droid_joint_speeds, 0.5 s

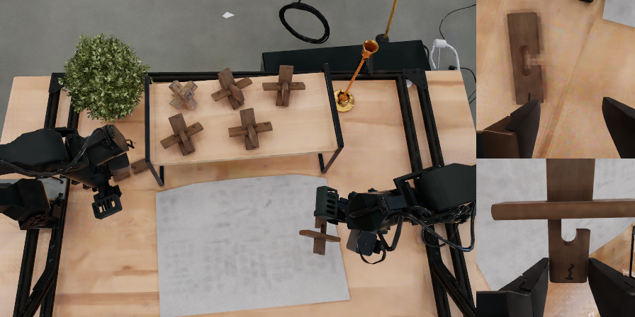R joints 15 68 48 -36 12 -71, -35 -159 145, 9 56 -82, 11 82 57, 28. L joints 24 59 31 -51 2 4, 62 295 58, 5 -20 -98, -94 -34 2, 45. Camera -201 26 926, 35 -2 -94, -2 -100 1

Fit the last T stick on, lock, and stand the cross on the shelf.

[-0.04, -0.06, -0.05, 0.04, -0.05, -0.10, 1.00, 0.09, 0.04, 0.00, -0.02, -0.01, 0.07, 0.42]
